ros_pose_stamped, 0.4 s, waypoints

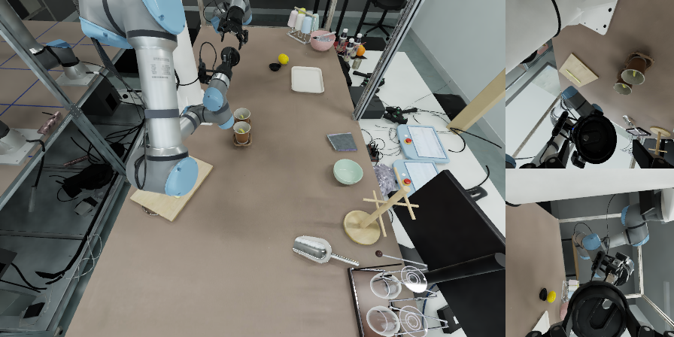R 255 -90 387, 10 99 2, 8 -3 100, 74. L 250 -5 403, -9 -87 -48, 87 16 -46, 87. Camera 413 -1070 914, -3 57 -82, 100 6 1
right_pose: {position: {x: 0.2546, y: -0.0905, z: 0.3873}, orientation: {x: 0.066, y: 0.697, z: 0.714, w: 0.005}}
right_gripper: {position: 0.0741}
left_pose: {position: {x: 0.2502, y: -0.0048, z: 0.4028}, orientation: {x: 0.459, y: 0.728, z: -0.457, w: 0.225}}
left_gripper: {position: 0.0872}

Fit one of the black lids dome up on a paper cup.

right_pose: {position: {x: 0.2803, y: -0.0833, z: 0.3434}, orientation: {x: -0.036, y: 0.794, z: 0.594, w: 0.124}}
right_gripper: {position: 0.0435}
left_pose: {position: {x: 0.2501, y: -0.0048, z: 0.4031}, orientation: {x: 0.459, y: 0.727, z: -0.458, w: 0.226}}
left_gripper: {position: 0.0876}
